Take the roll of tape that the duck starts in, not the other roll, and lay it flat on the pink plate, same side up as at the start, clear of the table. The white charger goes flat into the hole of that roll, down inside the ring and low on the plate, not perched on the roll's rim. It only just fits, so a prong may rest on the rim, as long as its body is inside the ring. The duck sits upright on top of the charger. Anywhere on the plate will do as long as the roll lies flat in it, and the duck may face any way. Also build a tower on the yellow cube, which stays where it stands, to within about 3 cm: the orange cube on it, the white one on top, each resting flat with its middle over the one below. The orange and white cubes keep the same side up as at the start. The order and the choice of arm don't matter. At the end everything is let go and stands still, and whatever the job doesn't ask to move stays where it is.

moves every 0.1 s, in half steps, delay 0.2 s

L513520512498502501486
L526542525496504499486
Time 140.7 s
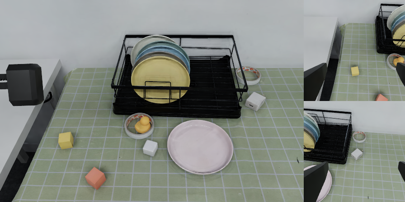C545 R577575344498561579600498504087 L430577336499562579600499502086

L544572542491504499483
L554588551489506500491
L560598557487506500480
L558600558490506501492
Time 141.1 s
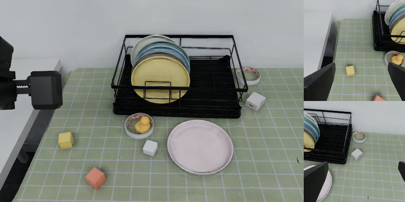C545 R577575344498561579600498504087 L438590343502566575600499499053

L562600557490508501480
L562602557487508500493
L561598559487506500494
L563598558489506500506
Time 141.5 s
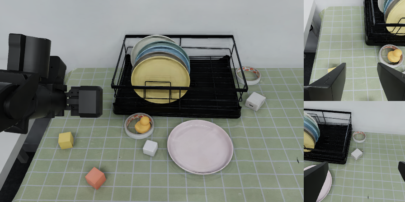C545 R577575344498561579600498504087 L450610355505572569600499493025

L563596558490506501500
L562598557490508501500
L554586551492506501500
L547576543492506501500
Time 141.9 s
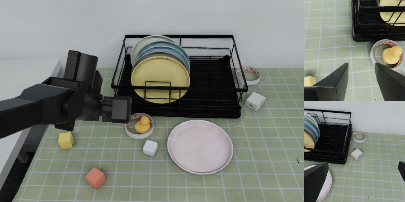C545 R577575344498561579600498504087 L463630366508577563599499489032

L535554532494504500500
L526540525496504501500
L513522512
L504508505
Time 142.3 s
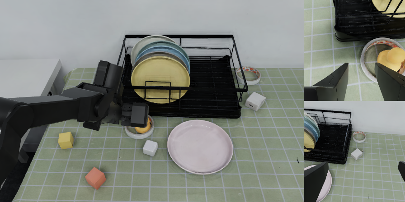C545 R577575344498561579600498504087 L470643373509580559599499486032

hold
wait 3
L503522514500500500489
L507546525500500500489
L506558523
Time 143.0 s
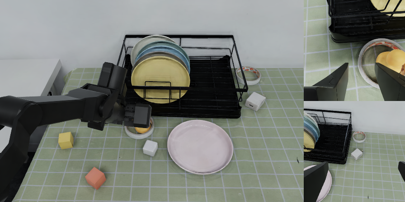C545 R577575344498561579600498504087 L471645374509580559599499486022

L504554518
L501540510
L502528506
L503514501500500500479
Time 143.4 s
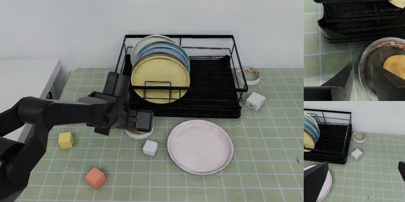C545 R577575344498561579600498504087 L471656378509580559599499486021

L503504501500500500479
L500500500500500500491
L500500500500500500492
L500502500500500500492
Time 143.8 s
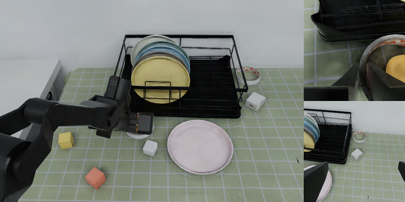C545 R577575344498561579600498504087 L472657378509580559599499486008

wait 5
L503478497
L508454497
L508430497
L504416501
L533438484500504500492
L560462471500508500492
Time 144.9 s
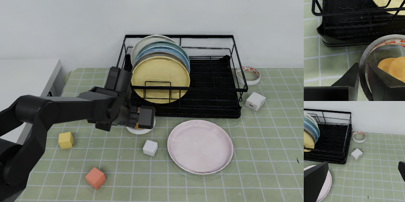C545 R577575344498561579600498504087 L473646378509580559599499485008

L595492456500514500492
L609506449502516499492
L614516445502516499492
L614520445500516500492
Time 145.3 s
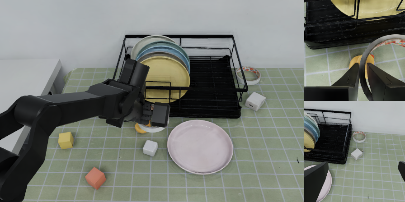C545 R577575344498561579600498504087 L489642370514580558597500477008

L598518453500512500492
L588512461500512500492
L564508471500508500492
L548506479502506499492
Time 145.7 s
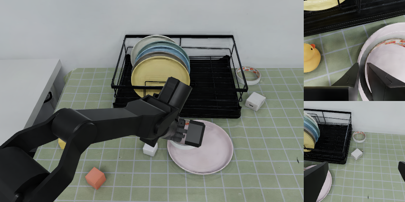C545 R577575344498561579600498504087 L510646360520580556595499468008

L525502491
L508500497
L499496503
hold
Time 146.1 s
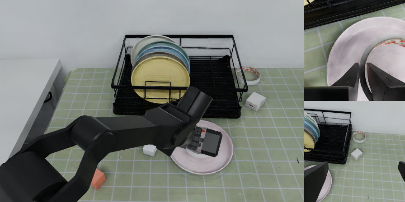C545 R577575344498561579600498504087 L516647357521580556594500465008

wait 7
L503516509
L506534517
L506540511
L501534504
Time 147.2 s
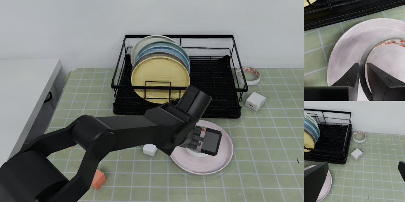C545 R577575344498561579600498504087 L516650359521580557594500465008

L502526499
L500524500
L500514500498500501518
L500504500498500501518
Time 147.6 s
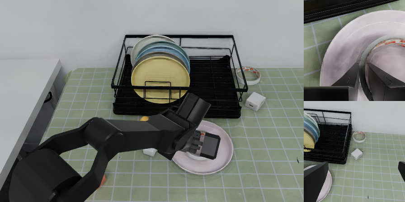C545 R577575344498561579600498504087 L516655360521580557594499465008

L499502498500500500517
L499504498
hold
hold
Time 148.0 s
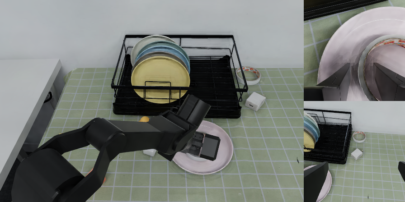C545 R577575344498561579600498504087 L516656359521580556594499465026

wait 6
R500522517496492499500 L496482495
R499542534493486498500 L495464491
R500570555489476498500 L465448497500506500512
R499588570487470498500 L437444501500512500512
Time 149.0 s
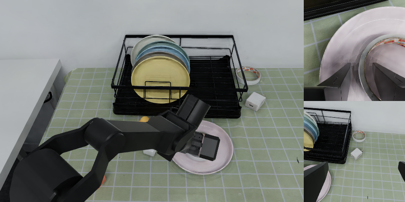C545 R578579347495563577600498508087 L516653359521580556594500465026

R499598577486466496500 L407450514500516500519
R497598577485464495500 L398458517500518500511
R502596578485466495500 L393464521501518502520
R500596578485466495500 L393466523501518502511
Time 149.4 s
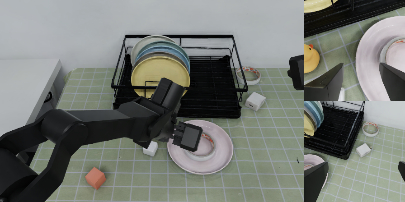C545 R578599361480571567595498530087 L500643361526580554590499457052

R501596576487466492500 L409470519500518500519
R500594578488466491500 L421474515500514500511
R501596576486466490500 L442480510500510500508
R501596576486466490500 L458486508500508500500
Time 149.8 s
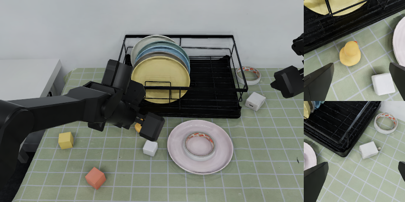C545 R578619376469579553585498552087 L480637365532580550585499447077

R501586570488470491500 L480492505
R500574561493474492500 L492496503
R499554545494480494500
R499540534496484495500
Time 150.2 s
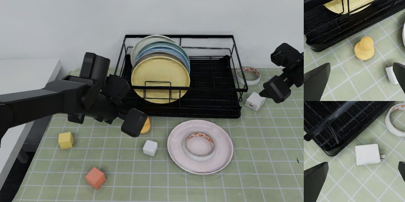C545 R579638389464585539573499569087 L475635366534580549583499444077

R500518519499492496500
R500504506
hold
hold
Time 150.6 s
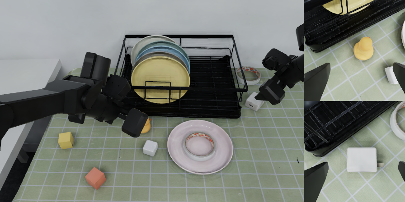C545 R578643393463586534568499574087 L475635366534580549583499444077

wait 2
R494518508501500502491
R488536515501500502491
R488542515
R489538512
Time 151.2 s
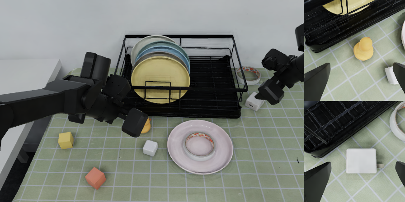C545 R578646394463586535568499574075 L475635366534580549583499444077

R494530508
R498524505
R499522503
R499522503
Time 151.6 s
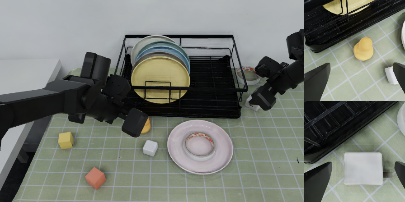C545 R576653396463586535568500574078 L475635366534580549583499444077

R498514501500500500463
R500508500500500500463
R500502500500500500478
R500500500500500500493
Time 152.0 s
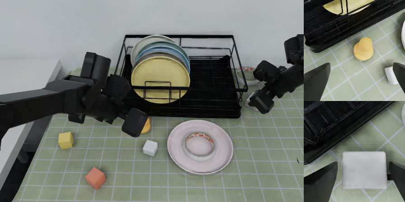C545 R576656396463586535568500574049 L475635366534580549583499444077

R500500500500500500493
R500500500500500500493
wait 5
R508482493
R516464484
R508450461
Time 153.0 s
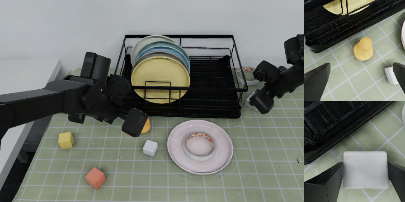C545 R576655395463586535568500574049 L475635366534580549583499444077

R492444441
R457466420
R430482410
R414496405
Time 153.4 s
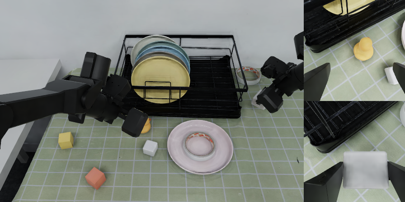C545 R575645385463586535568499574049 L475635366534580549583499444077

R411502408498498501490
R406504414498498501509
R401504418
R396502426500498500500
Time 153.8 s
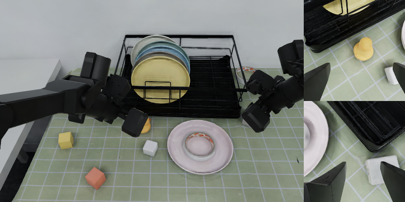C545 R557644367462586534567500574039 L475635366534580549583499444077

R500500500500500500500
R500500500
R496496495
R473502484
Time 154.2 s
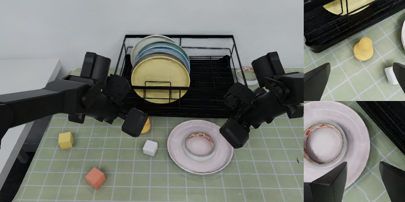C545 R551644361463586535567499574040 L475635366534580549583499444077

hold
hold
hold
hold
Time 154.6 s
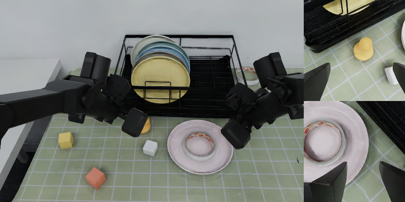C545 R546644359463586534567500574040 L475635366534580549583499444077

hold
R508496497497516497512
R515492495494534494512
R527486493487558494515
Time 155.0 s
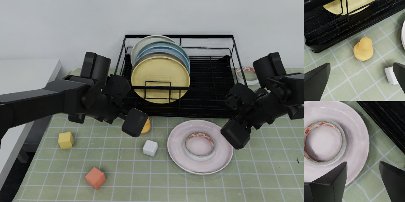C545 R547644359464587535568500573047 L475635366534580549583499444077

R533484491483574493508
R535484490478580493516
R535482492479582495509
R535484492478582499517
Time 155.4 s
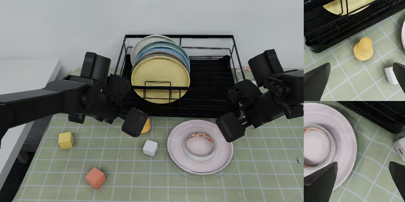C545 R552641357487592537594500533066 L475635366534580549583499444077

R534486494477582502509
R532486495479584505506
R532488495477584508500
R530490500478582510500
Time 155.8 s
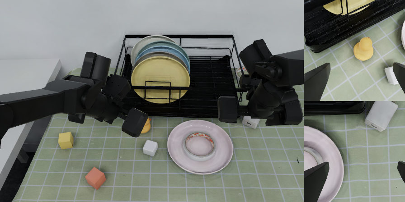C545 R558637356506597524597500477084 L475635366534580549583499444077

R527490503479582514500
R526494508483582517500
R523496511485582518500
R521498516488582521500
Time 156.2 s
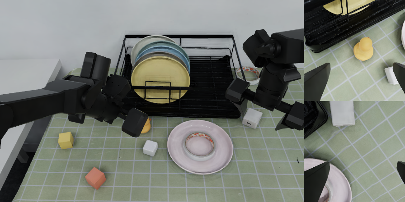C545 R563636357507600506569500427083 L475635366534580549583499444077

R518498521491582522500
R516504528493582524500
R512506534495580523500
R509510544500578523500
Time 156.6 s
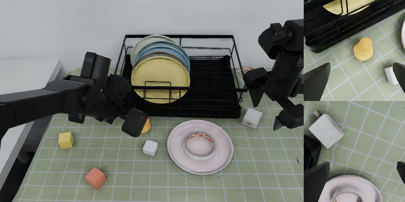C545 R568636362495600499518500402083 L475635366534580549583499444077

R507514550502578523500
R502518554505568520500
R498520554506558517500
R496516544506542511500
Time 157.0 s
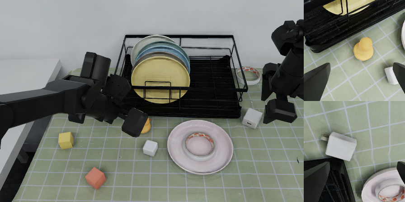C545 R570639372482598506465499406083 L475635366534580549583499444077

R496512535505530509500
R498506520501514504500
R501502508
hold
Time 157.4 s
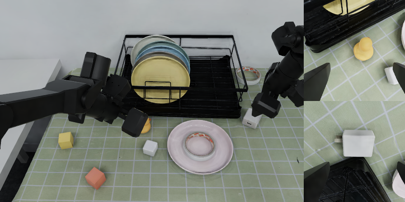C545 R569642379479597514445500417083 L475635366534580549583499444077

hold
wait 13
R496526506500500500495
R489548512503500501495
R489558510
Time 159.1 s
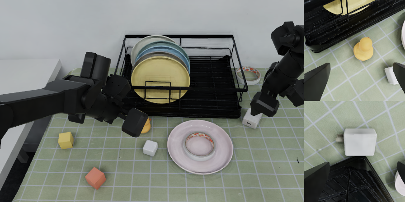C545 R569643379479597513445500416080 L475635366534580549583499444077

R492554507
R496538506
R498530501
R500514500500500500463
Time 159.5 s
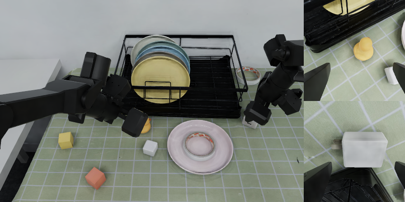C545 R567654381479597514445500416078 L475635366534580549583499444077

R500504500500500500463
R500500500500500500477
R500502500500500500492
R500500500500500500493
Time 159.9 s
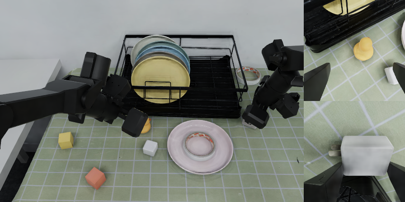C545 R567655381479597514445500416049 L475635366534580549583499444077

R500500500500500500493
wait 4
R506480492
R512460485
R494448464500502500490
R474448443500504500490
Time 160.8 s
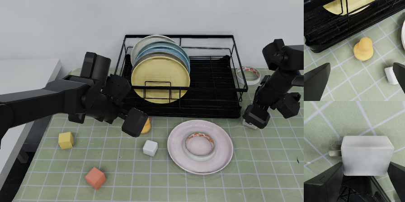C545 R568652380479597514445500416049 L475635366534580549583499444077

R441468429498508501490
R424482427501510502490
R406492438501508502490
R397494449501508502490
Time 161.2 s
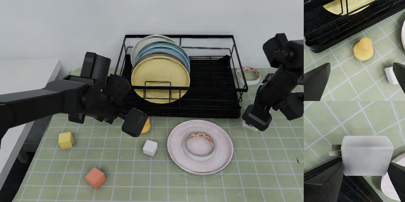C545 R558644367479597514442500419049 L475635366534580549583499444077

R393494466501508502490
R389496473501508502490
R397500483501508502490
R407504488500506500490
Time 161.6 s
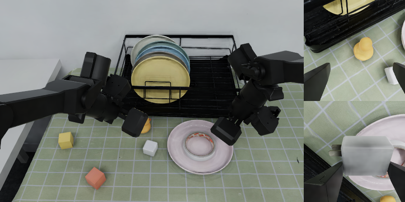C545 R537643359479597516438500422049 L475635366534580549583499444077

R433512492
R456518494502502499490
R480512498
R494502500
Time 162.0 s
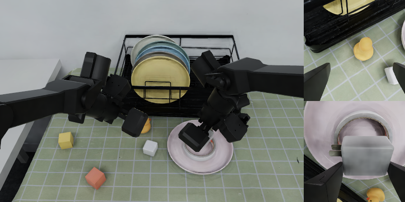C545 R523646357480597517436500423049 L475635366534580549583499444077

hold
hold
hold
hold
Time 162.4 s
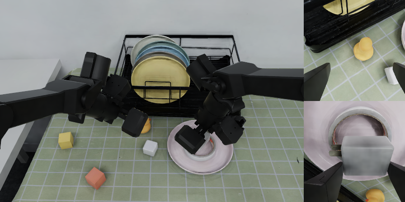C545 R522646357481597518435501424049 L475635366534580549583499444077

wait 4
R503510501
R506518500
R506522500
R504524499
R499514498
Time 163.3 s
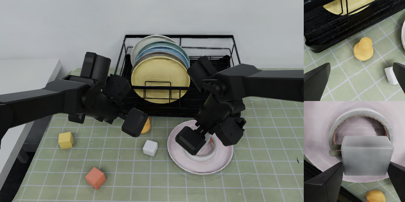C545 R523649357481596518435501424049 L475635366534580549583499444077

R496506495
R496502495
R496502495
R499504496
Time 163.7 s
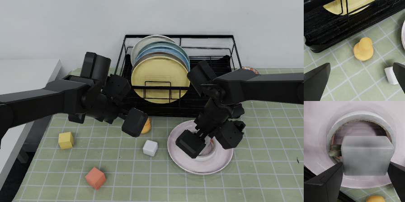C545 R523651356481596518435501424049 L475635366534580549583499444077

hold
R500510500
R500514500
R500510500
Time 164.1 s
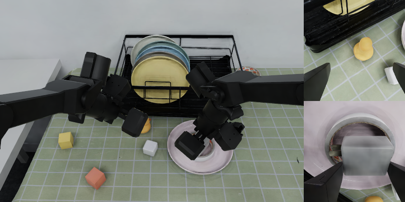C545 R522651356480596518435501424049 L475635366534580549583499444077

R502506499
hold
hold
hold
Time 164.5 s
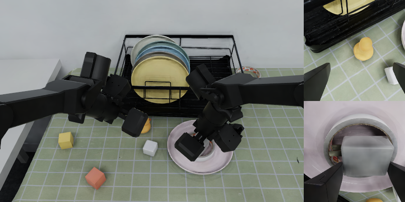C545 R522652356480596518435501424049 L475635366534580549583499444077

hold
R500504500 L515520512500506500500
R500506500 L531538523500510500500
R500504500500500500514 L535544526500510500500
R500502500500500500511 L531540523500510500500
R500502500500500500508 L517522513
L504508505
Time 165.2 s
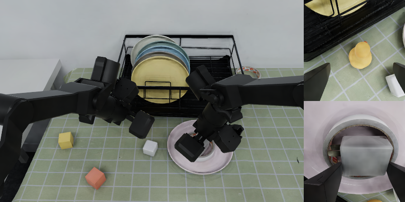C545 R522653356480596518435501424063 L481643370537580546579498439077

R505474496
R509448495
R540418488500500500514
R574406480500500500514
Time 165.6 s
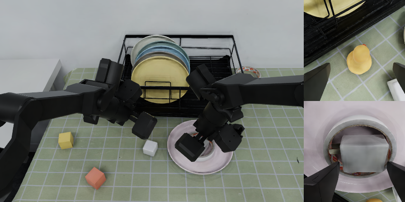C545 R523649355481597517435501424058 L482644371538580546578499438077

R600406476500500500519
R608414475500500500511
R612416474500500500507
R613418473
